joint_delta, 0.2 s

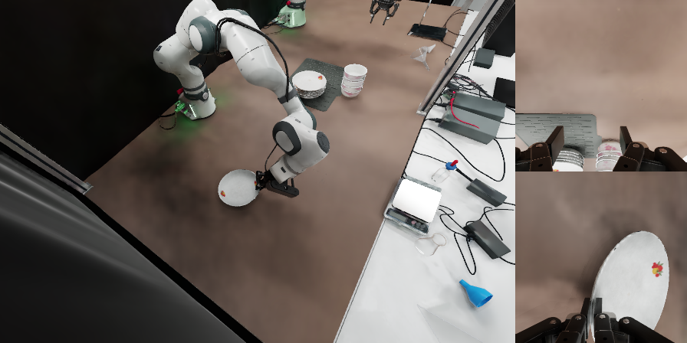R joints -2 50 -16 -84 -16 105 50, 545 -785 36, -53 -32 -79, -68 -40 61, 7. L joints -7 17 6 -117 -48 123 -61, 581 394 174, 1 -60 -80, 100 2 0, 64. Camera 850 -1139 860, -36 42 -83, 83 55 -8

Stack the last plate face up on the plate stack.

R511444499508515412514493 L500500500500500500500501
